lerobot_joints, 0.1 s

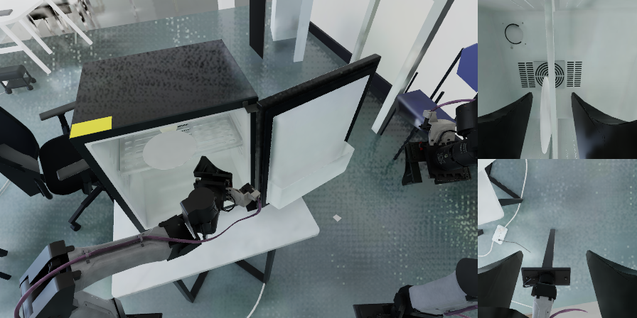R joints -12 86 110 -87 -6 -11, 277 -449 300, 47 1 -88, 0 -100 -1, 87. L joints -57 88 58 29 -47 90, 353 135 304, 99 -16 -1, -1 2 -100, 51. Camera -112 43 861, 66 0 -75, -3 -100 -3
{"right_j1.pos": -12.0, "right_j2.pos": 86.0, "right_j3.pos": 110.1, "right_j4.pos": -86.8, "right_j5.pos": -5.9, "right_j6.pos": -10.6, "right_grip.pos": 100, "left_j1.pos": -56.9, "left_j2.pos": 87.9, "left_j3.pos": 58.0, "left_j4.pos": 28.7, "left_j5.pos": -47.5, "left_j6.pos": 90.0, "left_grip.pos": 59}

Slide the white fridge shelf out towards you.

{"right_j1.pos": -12.0, "right_j2.pos": 86.0, "right_j3.pos": 110.1, "right_j4.pos": -86.8, "right_j5.pos": -5.9, "right_j6.pos": -10.6, "right_grip.pos": 100, "left_j1.pos": -56.1, "left_j2.pos": 88.4, "left_j3.pos": 58.3, "left_j4.pos": 28.9, "left_j5.pos": -46.7, "left_j6.pos": 90.1, "left_grip.pos": 58}
